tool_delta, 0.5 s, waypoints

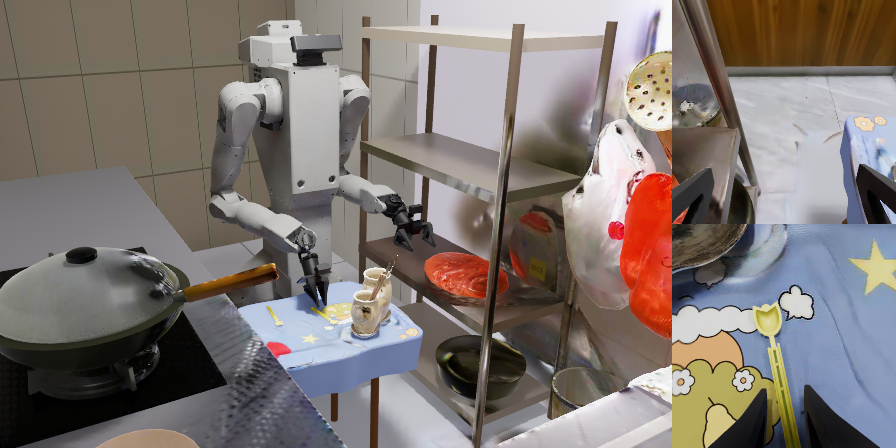R -47 893 1708, 28 77 -58, -90 0 -44, 23. L 286 751 1841, 42 40 -82, -89 1 -45, 89. Camera 938, 0 34 94, 100 0 0

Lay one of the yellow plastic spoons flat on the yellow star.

R496499507501500498501 L498500500500500500499
